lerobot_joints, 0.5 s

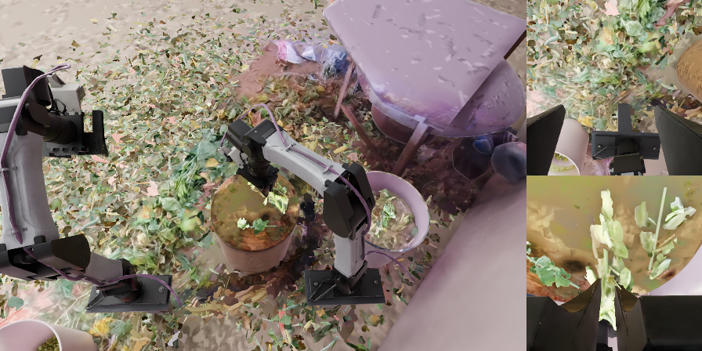R joints 43 108 96 -74 -1 -6, 247 -82 418, 4 5 -100, 76 -65 0, 12. L joints 12 85 111 -87 5 9, 274 360 602, 50 2 -87, 2 -100 -1, 87. Camera -162 -48 1218, 50 -3 -86, -3 -100 2
{"right_j1.pos": 43.2, "right_j2.pos": 108.3, "right_j3.pos": 96.2, "right_j4.pos": -74.0, "right_j5.pos": -0.6, "right_j6.pos": -6.2, "right_grip.pos": 13, "left_j1.pos": 12.2, "left_j2.pos": 84.8, "left_j3.pos": 110.8, "left_j4.pos": -86.8, "left_j5.pos": 4.8, "left_j6.pos": 9.5, "left_grip.pos": 100}

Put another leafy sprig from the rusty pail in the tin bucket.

{"right_j1.pos": 43.3, "right_j2.pos": 107.8, "right_j3.pos": 97.8, "right_j4.pos": -74.7, "right_j5.pos": -0.3, "right_j6.pos": -5.9, "right_grip.pos": 5, "left_j1.pos": 12.2, "left_j2.pos": 84.8, "left_j3.pos": 110.8, "left_j4.pos": -86.8, "left_j5.pos": 4.8, "left_j6.pos": 9.5, "left_grip.pos": 100}
